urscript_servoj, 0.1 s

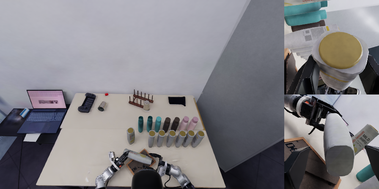R joints -8 -38 22 -14 2 -31 31, 233 -24 124, 37 93 0, 71 -29 64, 75. L joints -7 25 15 2 -100 58 -25, 285 104 122, 65 -72 26, -26 12 96, 44. Camera -43 44 1009, 69 -4 -72, -4 -100 2
servoj([-0.1422, -0.6647, 0.3765, -0.2358, 0.0381, -0.5342, 0.5449]) # right
rq_move(23) # right
servoj([-0.1161, 0.4399, 0.2650, 0.0382, -1.7475, 1.0186, -0.4402]) # left
rq_move(120) # left

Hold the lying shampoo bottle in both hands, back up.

servoj([-0.1858, -0.6146, 0.4221, -0.2547, -0.0160, -0.4514, 0.5226]) # right
rq_move(86) # right
servoj([-0.1134, 0.4458, 0.2803, 0.0376, -1.7469, 1.0301, -0.4250]) # left
rq_move(208) # left
